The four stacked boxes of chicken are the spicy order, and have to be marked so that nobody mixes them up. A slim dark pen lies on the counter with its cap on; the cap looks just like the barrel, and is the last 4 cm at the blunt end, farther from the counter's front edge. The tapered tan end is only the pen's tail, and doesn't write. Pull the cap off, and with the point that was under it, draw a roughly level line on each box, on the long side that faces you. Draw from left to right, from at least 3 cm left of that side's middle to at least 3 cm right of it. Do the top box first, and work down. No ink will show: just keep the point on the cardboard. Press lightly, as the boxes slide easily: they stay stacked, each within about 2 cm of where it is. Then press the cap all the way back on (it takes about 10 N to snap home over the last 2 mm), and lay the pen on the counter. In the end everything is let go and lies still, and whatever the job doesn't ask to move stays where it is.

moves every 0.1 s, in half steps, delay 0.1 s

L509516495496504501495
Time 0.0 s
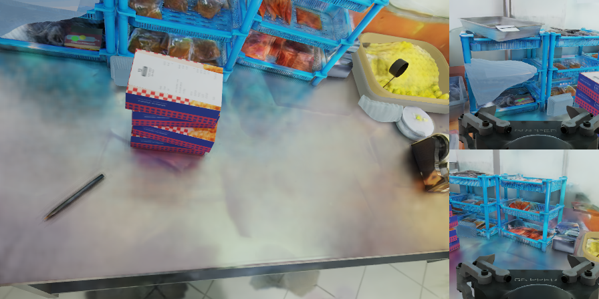C558 R656615318452524585587497550103e646630185 L430615320529525593596495472102e457631182

L520532492493508504495
L533558486488512508486
L542574481484516509488e480460460
L554588478480520510479e473452458
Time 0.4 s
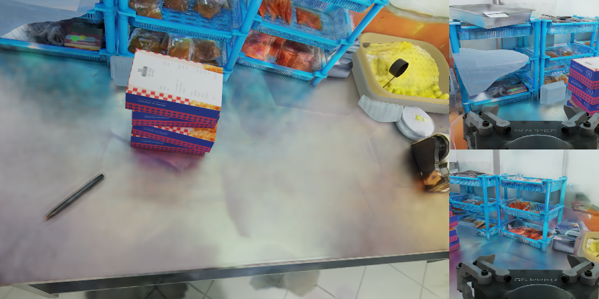C558 R656615318452524585587497550102e646630185 L435623317534531589594497466092e456629179

L556598473477522513484
L562602471476524511477
L563598473478524511484
L561600473479524513477
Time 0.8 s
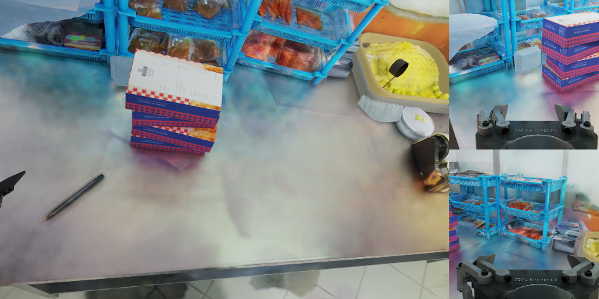C558 R656615318452524585587497550102e646630185 L447643312543548576587499451067e451621173

L560600471479522513484
L555588473480520510480
L547576477481518508487e465472508
L533556486487514506487e469476509
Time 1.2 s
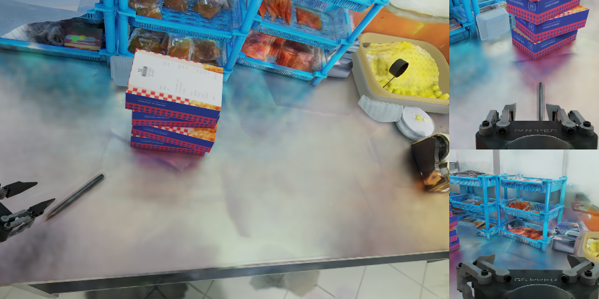C558 R656615318452524585587497550102e646630185 L458662307549562561579498439042e447616173

L525546486489510505493
L512526492495504504500
L503508497
hold
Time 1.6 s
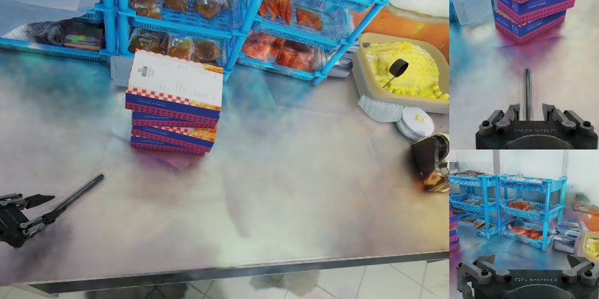C558 R656615318452524585587497550102e646630185 L463670304551567555575496434033e443613175

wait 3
L508512514
L519524530
L523534529
L518538526500498500500
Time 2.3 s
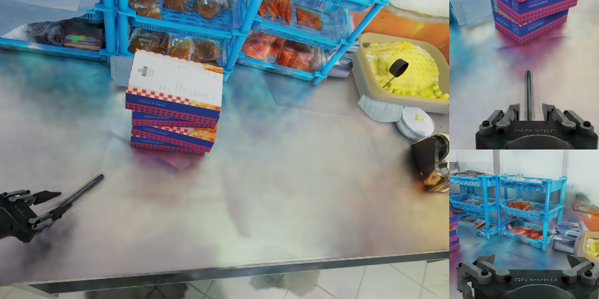C558 R656615318452524585587497550102e646630185 L465673308550567555576497435033e443615177

L508534514
L505528503
L498516501
L500508500
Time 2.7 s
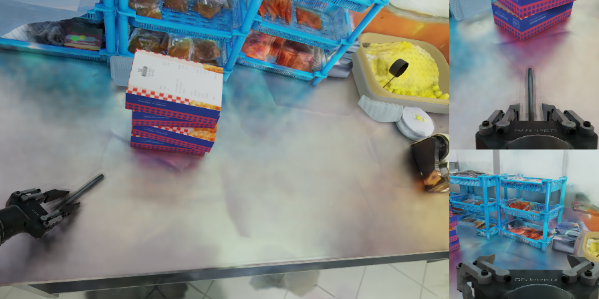C558 R656615318452524585587497550102e646630185 L467678311550566556576497435033e443618179

L499508498
L499508496
L499508496
L499508496
L499506496
L499506496
L499504496
L499500496
Re511480482 L499502496498500499467
Re511480482 L499502498498500501467
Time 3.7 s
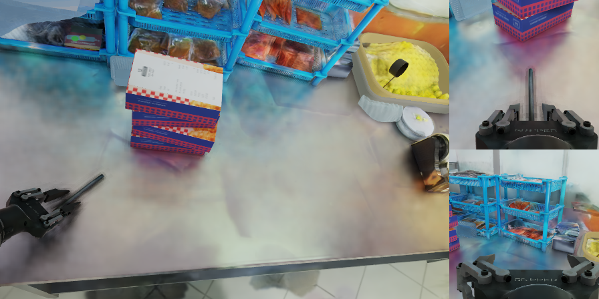C558 R656615318452524585587497550102e646630185 L467678311550566556576497435033e443618179

R499504498 L498502501498500501479
L498500501500500500494
L500500500500500500494
L500500500500500500494
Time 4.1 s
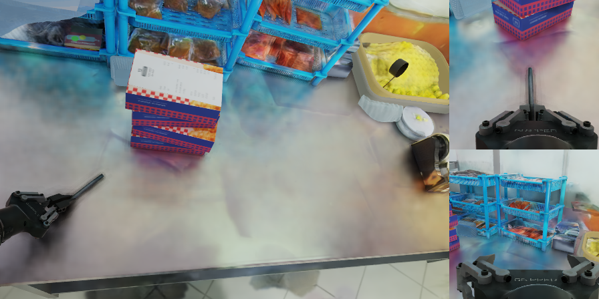C558 R656615318452524584587497550102e648628184 L467678311550567555576497435007e443617180

R477504507499490498494 L502476499
R455510511499478496494 L502452499
R424518517496462493485e578454516 L532426503502506499494
R405524524493452492488e603440532 L560416505502512499494
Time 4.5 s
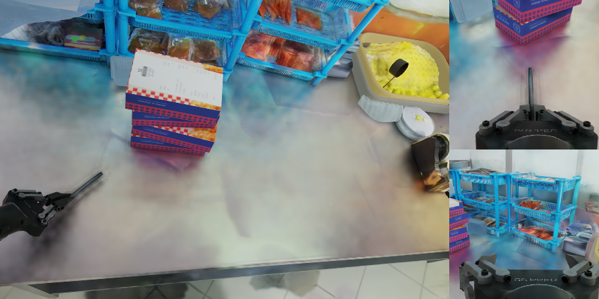C558 R649616319444526579581496559096e653625186 L468673310550567555576496435007e442616180

R387534526490444488480 L599422504502518499494
R376534527492440488486 L618432504502520501494e467482531
R375530529494438487479 L632438502502522499494e462480541
R376530531492436488486e618398648 L630440501502524501494
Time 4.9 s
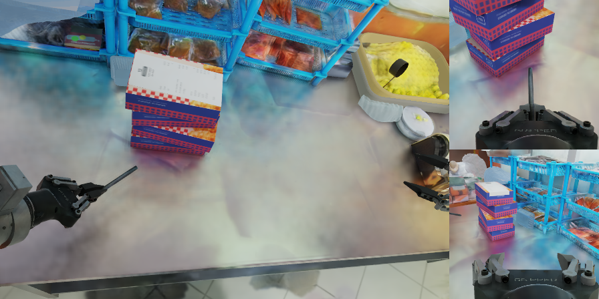C558 R625622324420534549550494586074e674614201 L487659311556567549569495428007e436613185

R378530531492436488479e613360673 L630442501504524499494
R383540527491438484486 L630440501504524499494
R382540519492442486482 L628442501502522499494e401380615
R370534518493440485488e442568697 L622448495501522502494e418374635
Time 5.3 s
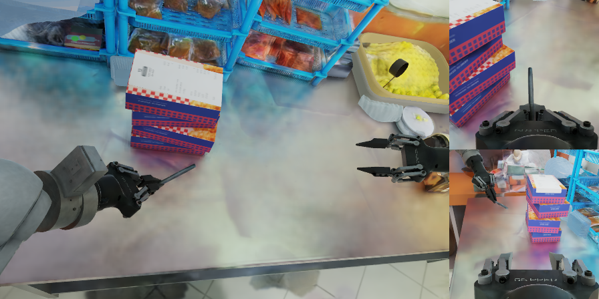C558 R601628327410542511510496599052e690597234 L513647312564566540557495418007e427607200

R345526507495438489488e416584694 L611454494501522502494
R331516494498438492493e405568683 L601456497501520502494
R354508479501454498495e422538628 L579468497501514502494e489444602
R389508471500470500500 L561476496501512502494e496452583
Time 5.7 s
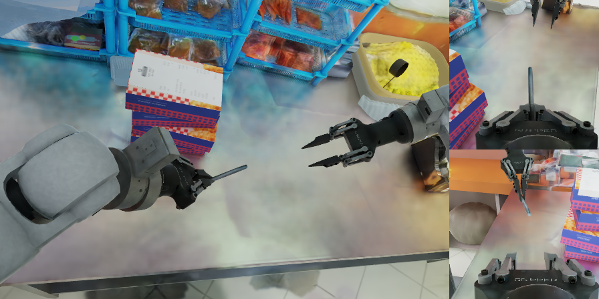C558 R578634326415548478476500597039e679608263 L533639311568566532547495412007e417590223

R424510471500480500500 L532488497501508502494
R440508474500486500500 L510494499
R471504488500494500500e498486520
R489498493e507480510
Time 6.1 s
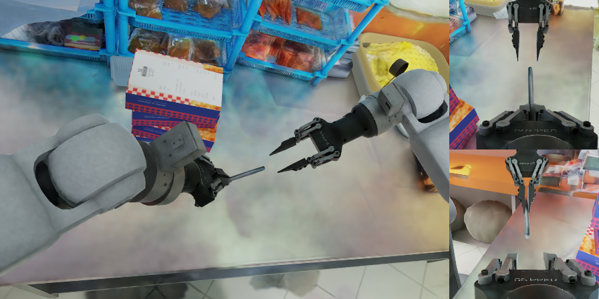C558 R560636320420548465460500592037e670612274 L540636311569566529542496409007e416584233

hold
hold
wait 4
R485500492500500500495
R473498485500500500495
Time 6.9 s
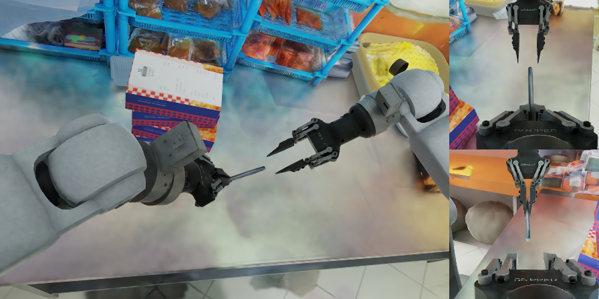C558 R559635320420549465460500592036e671610275 L540635311569566529542496409007e416584233

R462498478498498501491
R460500477498498501493e504480513
R462500478500500500491e509472516
R473500479501498498494
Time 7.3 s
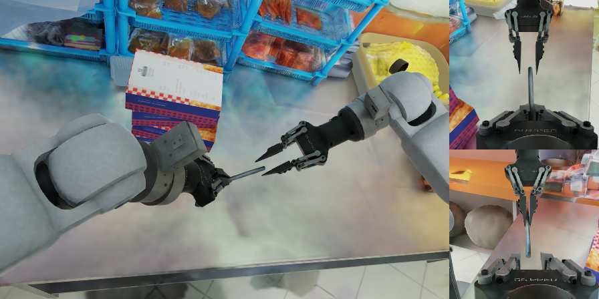C558 R551635316419548465460500592027e670609276 L540635311569566529542496409007e416584233

R484498488
R493500496
R498500501500500500477
R498500501500500500477
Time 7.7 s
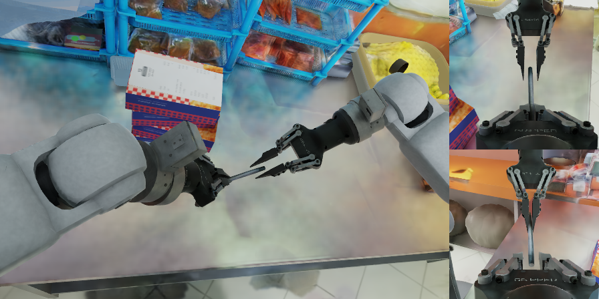C558 R549635314420548464459500591018e670607277 L540635311569566529542496409007e416584233

R498500501500500500487
R498500501500500500492
R498500501500500500492
R500500500500500500492
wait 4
L496500499
L491500497
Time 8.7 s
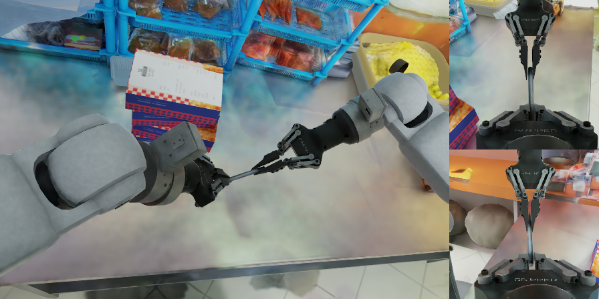C558 R549635314420548464459500591009e670607277 L540635311569566529542496409007e416583232

R505500503 L479500492
R512502507e516472504 L467502487
R524500518499502498492e520462504 L448504480e486442446
R531496526499504498492 L440504474
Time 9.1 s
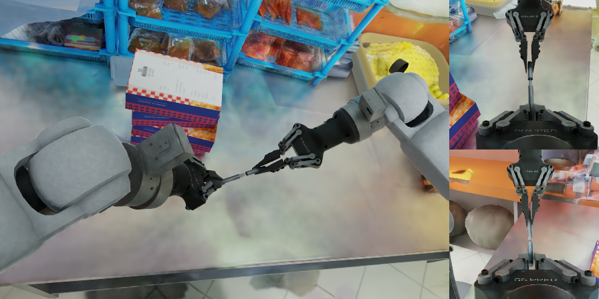C558 R550634315420548464459500591009e671605278 L535635309569566529542496409007e414578227

R500478548500510500492 L433502487500486500494
R470462566500516500492 L434502501498476501494
R443446580501520502492 L439502514498468501494
R434444587501522502491e459488552 L445500525500462500494
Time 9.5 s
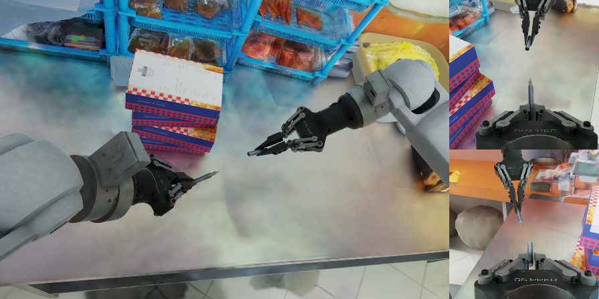C558 R548630325418549471467501594009e669602282 L522635309565566538553496415007e413565214

R424450588502522501491e452488556 L449500524498460501494
R419460585502522501491 L451500525498460501494
R408476576501520502491 L449500526498462501494
R401488574500522500491 L449500526498462501494
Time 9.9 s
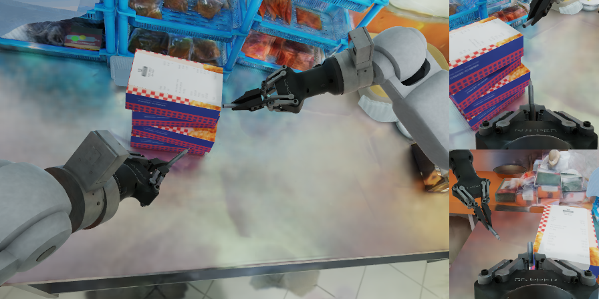C558 R532621343413548485483500599009e659602292 L510634316551566555576496435007e414559207

R408496561500520500491 L448498528501460502494
R417498550500516500491 L452498527500462500494
R444514536500510500491 L455498530498464501494
R466524521500506500491 L457498538500466500494
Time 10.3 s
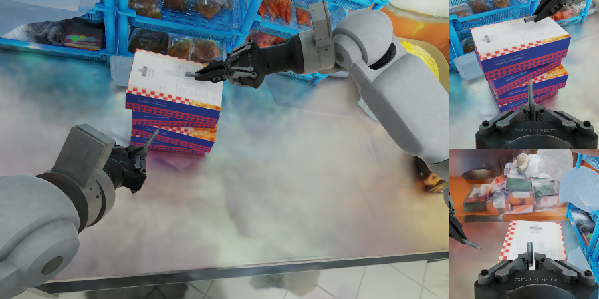C558 R514620355412548497496500600009e647604300 L498634322532567567592496460007e414559207

R489522512e499492504 L479496540502480499494
R496510501e508482506 L494498542500492500494
R503502503 L495498526
R504500505 L495498510
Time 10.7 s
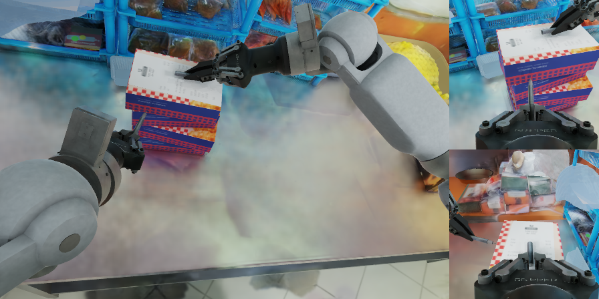C558 R511623357412548498498500600009e645603301 L494634330523566571596496472007e413565213

hold
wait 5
R498510499 L499500504
R497520497 L497498509
R497528497 L501498518
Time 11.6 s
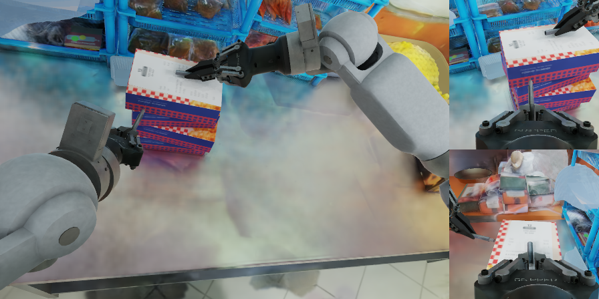C558 R511624357412548499498500600009e645603301 L493634331523567571596497473007e413566214

R499528498 L505498524
R499518498e505492503 L513498517
R499516498e507486504 L517498509
R503516495 L533496505
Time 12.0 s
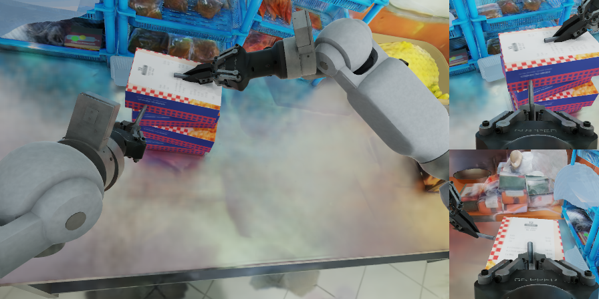C558 R510626358412547499499499600009e645603301 L495634334522567571596497473007e413569218

R502514493 L544494501
R500514494 L556494500
R500512494 L558494499
R500512492e507486504 L558494499
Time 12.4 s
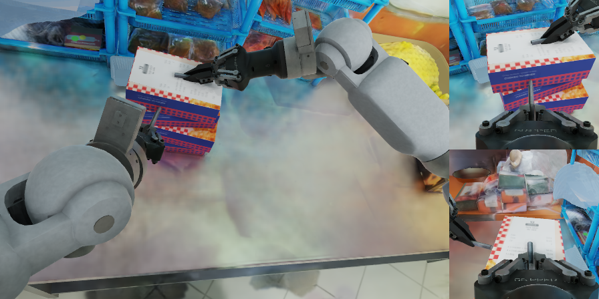C558 R511626358412547500499499600009e646602301 L502634334522567571596497473007e414576226

R500514492e507482504 L558494497
R502514493 L558494497
R502514493 L558494497
R502514493 L546496499
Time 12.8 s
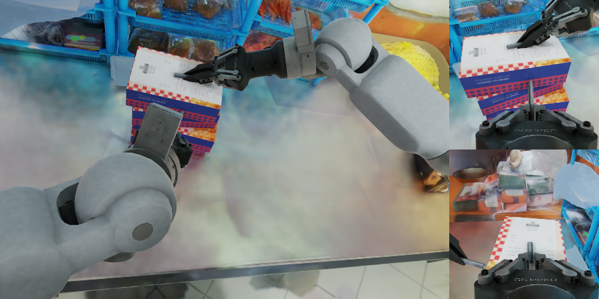C558 R511626358412547499499499600009e647599302 L513634334522567571596497473007e417584236

R500512492 L535496498
R500512492e506486505 L518496484e499488511
R500512494e507482504 L505496469e490474488
R503512495 L475510474
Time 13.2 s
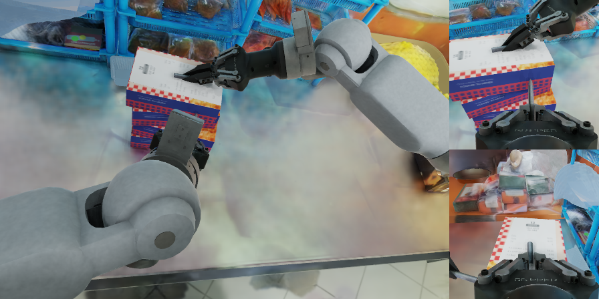C558 R510626358412547499499500600009e647598302 L518633332522566571596497473007e418586240

R503512495 L457522484
R501512496 L425548495
R501512498 L410568500
R501512498 L413564509
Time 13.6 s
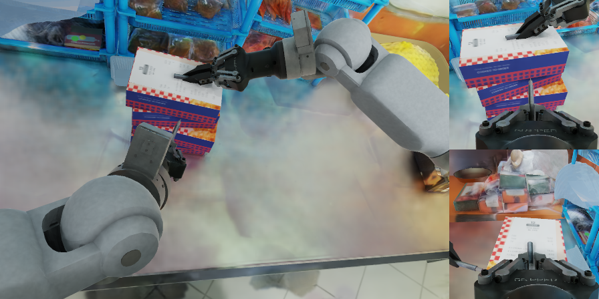C558 R510626358412547499498499600009e648597303 L508639330524565572596496471007e414578228

R501512498e505484503 L428548517
R501510498e506482505 L462522528
R503512497 L484510530
R503512497 L511500522
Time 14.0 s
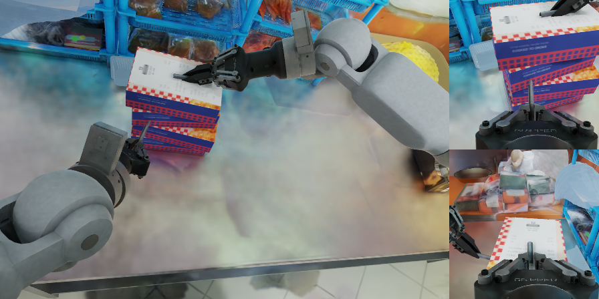C558 R510626357412547499498499600009e648595303 L497647333522567571596497473007e413572221

R503512497 L517498514
R503510495 L529494512
R500510494 L539492513
R500512494e503486503 L550490514
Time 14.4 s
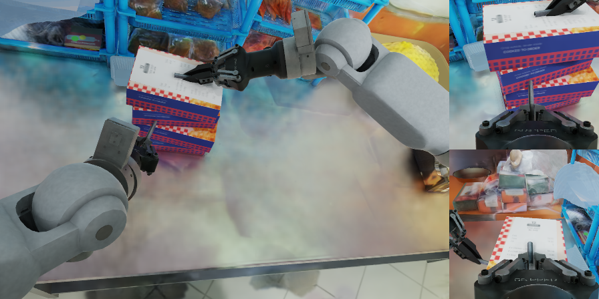C558 R511626358412547499499499600009e649594303 L501648335522568570596497473007e414578227

R500512494e505484503 L554490513
R502512493 L553490511
R502512493 L553492511
R502512493 L553492511
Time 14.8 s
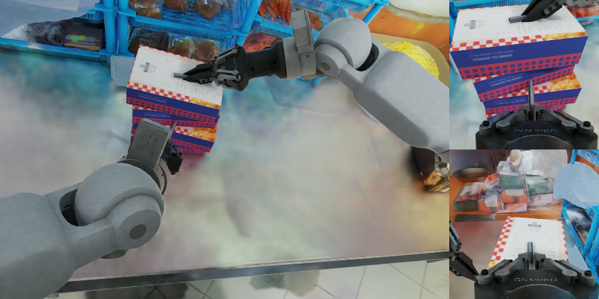C558 R510626358412547499499499600009e649592304 L511648336522568570596497473007e417586236

R500512494 L552492512
R500512494 L540494509
R500512494 L530496508
R500512494e503488503 L514496492
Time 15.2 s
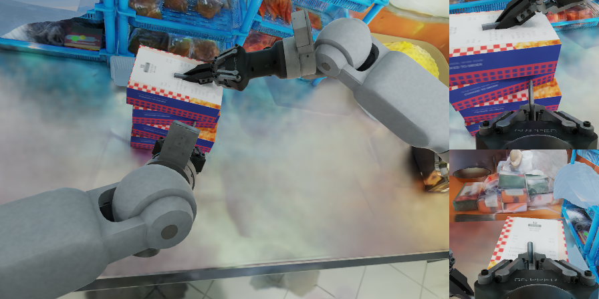C558 R511626358412547499499499600009e649592304 L520647337523567570596496472007e421592244

R502510493e503486503 L505496475
R503512495 L474508454
R503512495 L446522439
R503512495 L416548465
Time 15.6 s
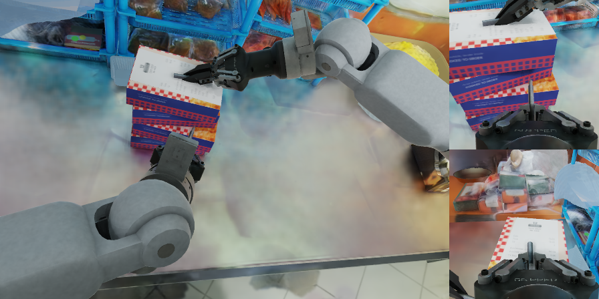C558 R510626358412547499499499600009e649590304 L518648332523566572596497473007e419590239

R503512495 L407564495
R503512495 L404560514
R503512495 L416546519
R503512495e502490501 L456524513
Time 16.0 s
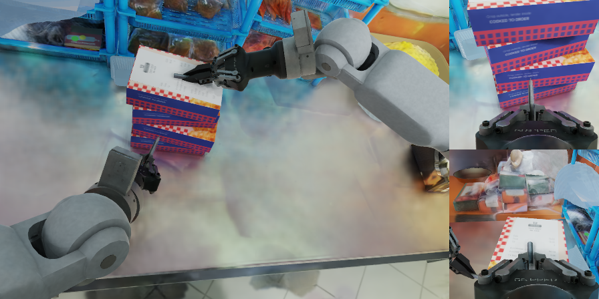C558 R510626358412547499499499600009e649590305 L501658331524566571596496472007e414578225

R503512495e502490501 L480512504
R503512495
R503512495
R503512495
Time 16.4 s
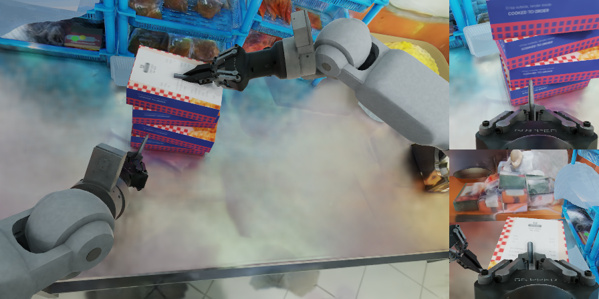C558 R510626358412547499499499600009e650589305 L497660332523566571596497473007e414577224

R503512495
R503512495
R503512495
R503512495
R503512495 L505500511
R503512495 L509500522
R503512495 L512498519
R503512495 L516496512
R501512496 L531494505
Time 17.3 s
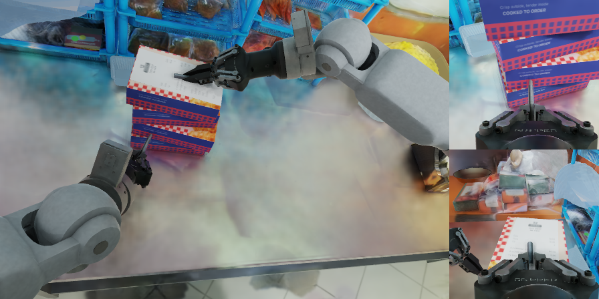C558 R510626358412547499499499600009e650589305 L499661334522567571596497473007e414580226

R500512494 L544492501
R500512494 L556490498
R500512494 L558490499
R500512494 L560490499
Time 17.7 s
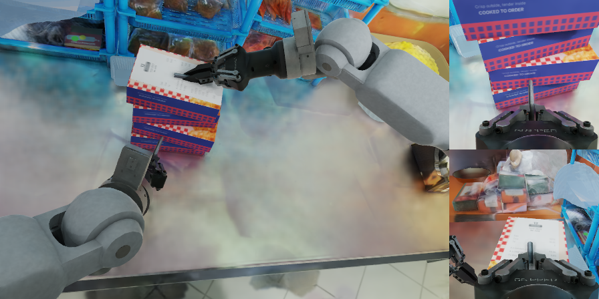C558 R511626358412547500499499600009e650589305 L506661333521568570596497473007e416585231

R500512494e501490502 L558490497
R500512492e501488504 L558490497
R502512493 L558492497
R502512493 L547492496e521542521
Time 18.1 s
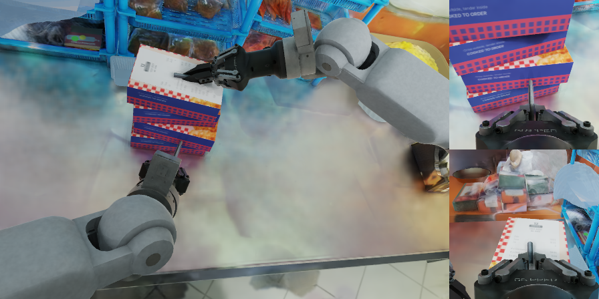C558 R510626358412547499499499600009e650587305 L517661332522567571596497473007e420593238

R502512493 L537492497e516532512
R502512493 L513494488
R502512493 L501496475
R502512493 L466508479
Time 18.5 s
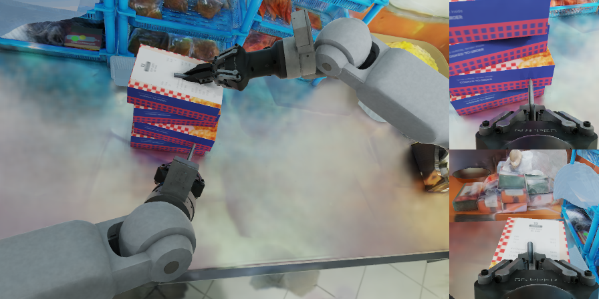C558 R510626358412547499499499600009e650587305 L523660330523566571596497473007e422597240

R502512493 L443520490
R502512493 L408544507
R502512493 L391566514
R502512493 L393560518
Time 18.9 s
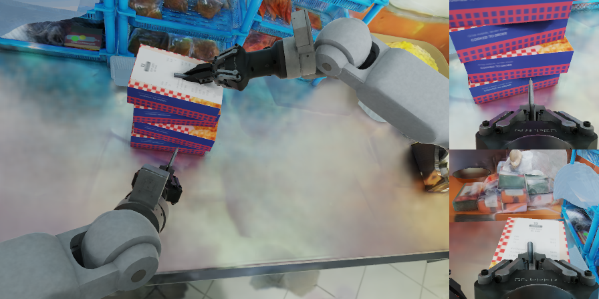C558 R510626358412547499499499600009e650587305 L511666329525566571596495471007e417589231

R502512493 L410544521
R502512493 L454520526
R502512493e501490502 L481510529
R502512493e502490501 L513498521e506526507
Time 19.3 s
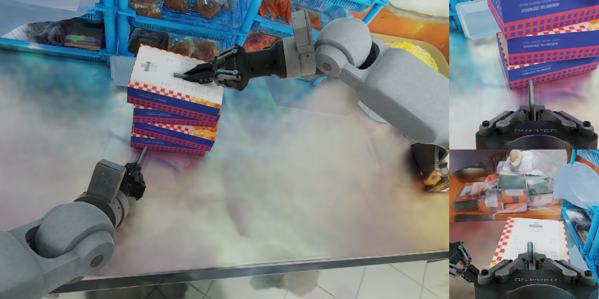C558 R510626358412547499499499600009e650587305 L497673333523567571596497472007e415584226

R502512493 L517496514e507526504
R502512493 L530494510
R502512493 L539492511
R500512494 L551490510
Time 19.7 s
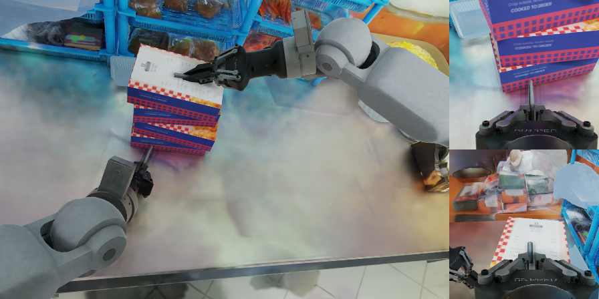C558 R511626358412547499499499600009e650586305 L501675334522568570596497473007e417589229

R500512494 L553488509
R500512494 L555488509
R502512491 L555488509
R502512491 L555488509
